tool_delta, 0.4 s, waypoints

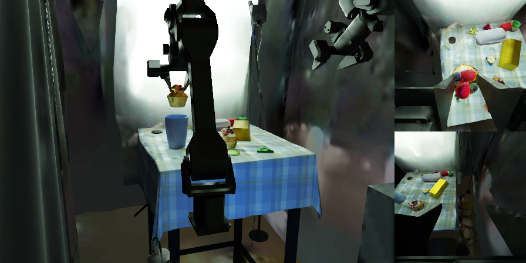R 404 38 1010, -21 67 72, 96 1 27, 86. L -65 106 1031, -9 86 51, 99 0 16, 36. Camera 308, 0 24 97, 100 0 0

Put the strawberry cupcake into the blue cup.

R500500500 L466498564500500500464
